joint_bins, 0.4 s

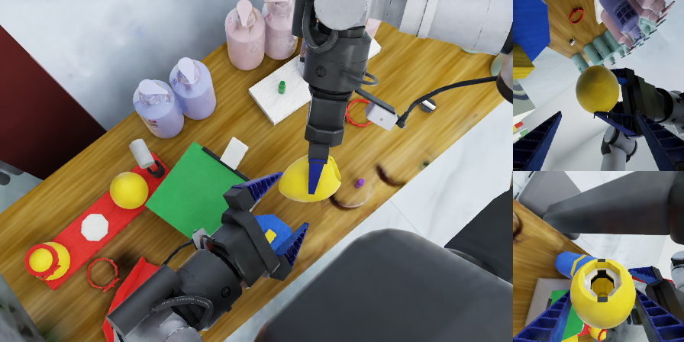R joints -41 -66 38 -94 -117 92 81, 232 -180 302, -52 53 -67, -40 54 74, 76. L joints -8 21 -30 -125 67 61 -4, 226 -120 326, 8 -92 -38, 81 -16 56, 98. Camera 173 -1 1135, 15 -14 -98, -68 -73 0

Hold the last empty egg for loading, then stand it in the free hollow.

124 125 135 128 124 124 126 149 117 115 110 149 114 114 127 244
